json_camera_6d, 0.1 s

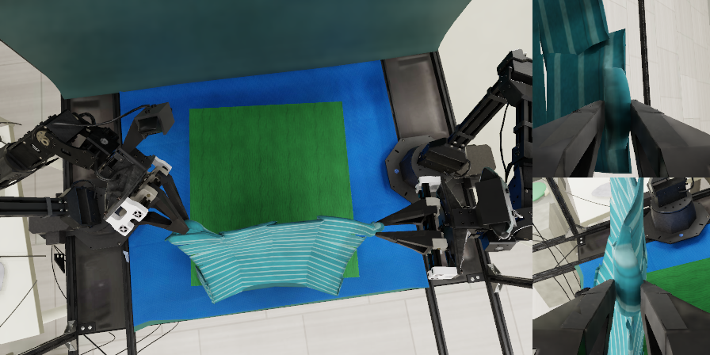R 185 81 560, -97 6 22, 4 -91 41, 12. L -125 68 532, 71 63 31, 3 42 -91, 12. Camera 1050, 0 -19 -98
{"right": {"position": [0.185, 0.081, 0.560], "rotation": [-0.223, -0.409, -0.885, 0.041, -0.911, 0.411], "gripper": 0.012}, "left": {"position": [-0.125, 0.068, 0.532], "rotation": [0.706, -0.653, -0.274, 0.032, 0.416, -0.909], "gripper": 0.012}}

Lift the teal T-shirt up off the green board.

{"right": {"position": [0.182, 0.052, 0.592], "rotation": [-0.231, -0.456, -0.859, 0.105, -0.890, 0.444], "gripper": 0.000}, "left": {"position": [-0.126, 0.038, 0.563], "rotation": [0.712, -0.646, -0.275, 0.042, 0.430, -0.902], "gripper": 0.000}}
